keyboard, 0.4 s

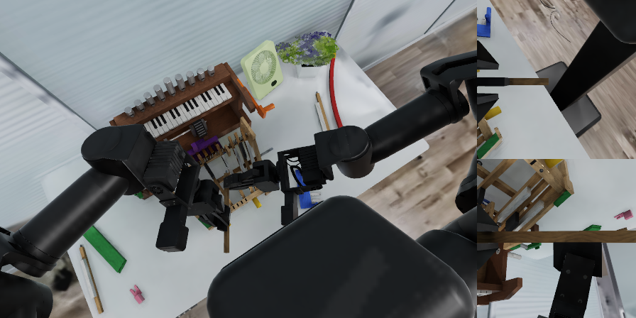R -20 660 146, -90 43 -8, -43 -89 11, 12. L -44 624 53, 42 83 -37, -90 43 -7, 26. Camera 848, 0 95 31, 100 0 0

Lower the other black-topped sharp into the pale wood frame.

R> x12 L> x26
